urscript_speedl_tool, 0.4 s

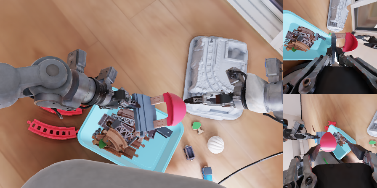R 146 882 206, -79 61 8, 62 77 14, 91. L -14 894 196, 62 78 -3, 78 -62 6, 11. Camera 1203, 0 97 25, 100 0 0

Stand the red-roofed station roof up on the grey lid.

speedl(in_tool([0.005, -0.004, 0.035, -0.01, 0.02, 0.00]), a=5) # right
rq_move(25) # right
speedl(in_tool([0.016, -0.023, 0.026, -0.06, 0.01, -0.11]), a=5) # left
rq_move(255) # left
